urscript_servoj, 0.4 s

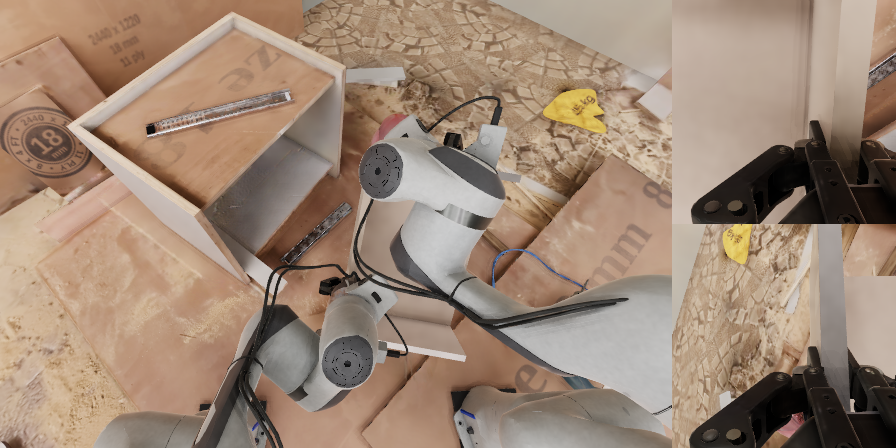R joints 7 -19 26 -128 -46 109 -17, 482 -202 436, 46 -62 -64, -71 17 -68, 19. L joints -9 -41 -53 -166 -17 163 -35, 310 21 239, 57 -10 -81, 19 98 2, 18. Camera 87 81 984, 45 -4 -89, -5 -100 2
servoj([0.1290, -0.3272, 0.4585, -2.2297, -0.8021, 1.9044, -0.2915]) # right
rq_move(201) # right
servoj([-0.1509, -0.7168, -0.9201, -2.8909, -0.2925, 2.8393, -0.6191]) # left
rq_move(204) # left

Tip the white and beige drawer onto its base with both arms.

servoj([0.1040, -0.0946, 0.4680, -2.0113, -0.7110, 1.7047, -0.3447]) # right
rq_move(254) # right
servoj([-0.2791, -0.5810, -0.5681, -2.8119, -0.2896, 2.6604, -0.2648]) # left
rq_move(254) # left
